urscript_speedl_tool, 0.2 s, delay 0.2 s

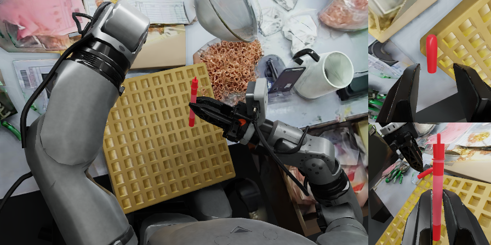R 205 567 90, -87 28 41, 49 50 71, 10. L 45 619 120, 2 99 -14, 90 -8 -43, 34. Camera 856, 31 95 10, 95 -31 0

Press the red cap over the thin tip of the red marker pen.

speedl(in_tool([0.000, 0.000, 0.000, 0.00, 0.00, 0.00]), a=5) # right
rq_move(255) # right
speedl(in_tool([-0.001, -0.005, 0.017, 0.00, -0.02, 0.00]), a=5) # left
rq_move(149) # left
